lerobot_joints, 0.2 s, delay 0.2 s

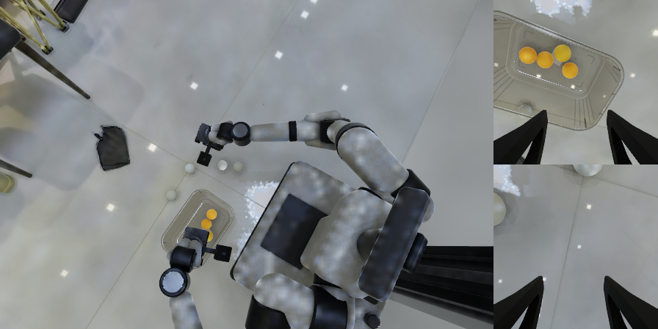R joints -12 29 -33 -98 -60 18 -64, 519 -131 122, 33 7 -94, 91 23 33, 53. L joints -2 78 -10 -141 -32 -33 -82, 324 202 254, 2 0 -100, -32 95 -1, 53. Camera 193 118 1239, 13 -21 -97, -86 -51 0
{"right_j1.pos": -12.3, "right_j2.pos": 29.2, "right_j3.pos": -32.6, "right_j4.pos": -97.5, "right_j5.pos": -60.4, "right_j6.pos": 18.1, "right_j7.pos": -63.9, "right_grip.pos": 58, "left_j1.pos": -2.3, "left_j2.pos": 77.9, "left_j3.pos": -10.2, "left_j4.pos": -140.9, "left_j5.pos": -31.8, "left_j6.pos": -32.7, "left_j7.pos": -82.3, "left_grip.pos": 59}

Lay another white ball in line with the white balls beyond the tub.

{"right_j1.pos": -7.9, "right_j2.pos": 55.9, "right_j3.pos": -26.2, "right_j4.pos": -117.6, "right_j5.pos": -46.6, "right_j6.pos": 13.4, "right_j7.pos": -67.4, "right_grip.pos": 59, "left_j1.pos": -9.8, "left_j2.pos": 51.7, "left_j3.pos": -30.7, "left_j4.pos": -136.9, "left_j5.pos": -48.4, "left_j6.pos": -22.3, "left_j7.pos": -94.4, "left_grip.pos": 59}
